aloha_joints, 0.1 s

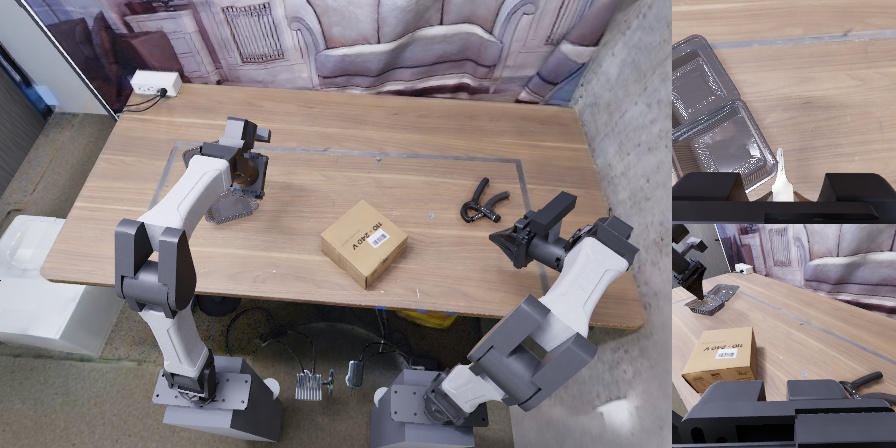R joints -43 88 74 -67 -67 -80, 302 -342 195, 68 63 -39, 68 -73 -1, 0. L joints -8 106 89 -43 -2 -3, 424 194 117, 49 -3 -87, -8 -100 0, 19. Camera -108 -33 904, 51 2 -86, 6 -100 1
[-0.137, 1.856, 1.549, -0.748, -0.033, -0.052, 0.26, -0.754, 1.539, 1.284, -1.163, -1.173, -1.394, 0.00]

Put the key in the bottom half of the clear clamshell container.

[-0.062, 1.893, 1.627, -0.731, -0.081, -0.123, 0.00, -0.757, 1.545, 1.287, -1.168, -1.177, -1.398, 0.00]
